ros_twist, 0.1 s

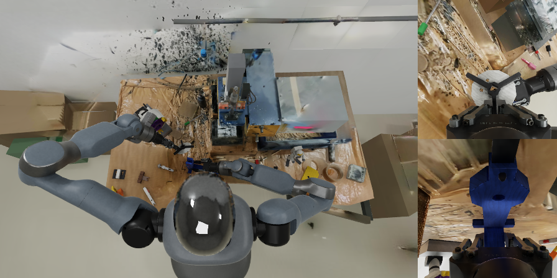R 310 89 29, 20 85 -49, -97 23 0, 34. L 363 145 165, -10 -60 -79, -50 -66 56, 8. Camera -16 -15 1283, 36 1 -93, -1 -100 -1

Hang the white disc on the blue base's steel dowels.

right_twist: {linear: {x: 0.000, y: 0.000, z: 0.000}, angular: {x: 0.00, y: 0.00, z: 0.00}}
right_gripper: {position: 0.018}
left_twist: {linear: {x: -0.065, y: 0.015, z: 0.039}, angular: {x: -0.26, y: 0.52, z: 0.40}}
left_gripper: {position: 0.000}
